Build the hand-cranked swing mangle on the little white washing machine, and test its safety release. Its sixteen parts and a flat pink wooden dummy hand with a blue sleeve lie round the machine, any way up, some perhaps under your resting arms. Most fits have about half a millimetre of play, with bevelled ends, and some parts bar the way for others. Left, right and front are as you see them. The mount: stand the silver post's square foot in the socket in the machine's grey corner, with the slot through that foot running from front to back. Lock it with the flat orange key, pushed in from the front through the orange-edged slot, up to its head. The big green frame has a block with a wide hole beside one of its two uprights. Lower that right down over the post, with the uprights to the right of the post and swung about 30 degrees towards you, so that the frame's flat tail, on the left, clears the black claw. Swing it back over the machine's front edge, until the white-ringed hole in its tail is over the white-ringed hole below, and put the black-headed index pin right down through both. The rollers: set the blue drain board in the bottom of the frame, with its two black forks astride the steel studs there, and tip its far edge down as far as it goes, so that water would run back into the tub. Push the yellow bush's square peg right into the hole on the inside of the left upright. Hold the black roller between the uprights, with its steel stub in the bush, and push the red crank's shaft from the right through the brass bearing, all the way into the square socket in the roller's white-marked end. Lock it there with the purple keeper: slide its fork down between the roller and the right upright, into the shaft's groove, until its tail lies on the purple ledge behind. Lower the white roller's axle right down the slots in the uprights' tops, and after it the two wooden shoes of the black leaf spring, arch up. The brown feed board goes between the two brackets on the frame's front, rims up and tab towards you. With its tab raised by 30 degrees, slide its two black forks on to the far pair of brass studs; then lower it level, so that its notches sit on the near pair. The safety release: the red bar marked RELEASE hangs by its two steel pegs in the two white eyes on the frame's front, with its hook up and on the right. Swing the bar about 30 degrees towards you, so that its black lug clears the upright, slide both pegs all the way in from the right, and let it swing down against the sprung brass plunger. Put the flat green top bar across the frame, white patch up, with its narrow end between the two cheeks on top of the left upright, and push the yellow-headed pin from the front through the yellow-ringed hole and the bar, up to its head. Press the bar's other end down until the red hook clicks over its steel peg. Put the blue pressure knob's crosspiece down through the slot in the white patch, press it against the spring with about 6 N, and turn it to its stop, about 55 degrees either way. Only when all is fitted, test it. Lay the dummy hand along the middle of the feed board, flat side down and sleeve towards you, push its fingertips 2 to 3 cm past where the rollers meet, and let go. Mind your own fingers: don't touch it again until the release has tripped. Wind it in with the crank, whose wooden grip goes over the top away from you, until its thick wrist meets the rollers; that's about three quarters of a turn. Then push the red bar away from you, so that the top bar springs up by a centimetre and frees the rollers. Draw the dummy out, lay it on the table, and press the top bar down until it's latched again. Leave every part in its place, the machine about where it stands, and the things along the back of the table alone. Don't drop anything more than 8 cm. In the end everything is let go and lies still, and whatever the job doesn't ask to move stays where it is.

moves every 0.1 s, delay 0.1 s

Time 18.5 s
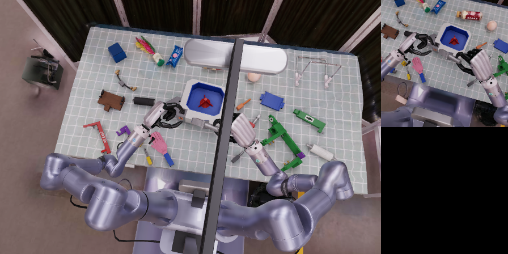C573 R522719314404528499474414545018e610699265 L493728326597495477519454587026e399700276

L485499502501497504500
L471498504502494508500
L463498506502492510500
L477499504501495507500
R496501514497501496490 L477500504501496507500
R492502527494502492490 L470499504502494509500
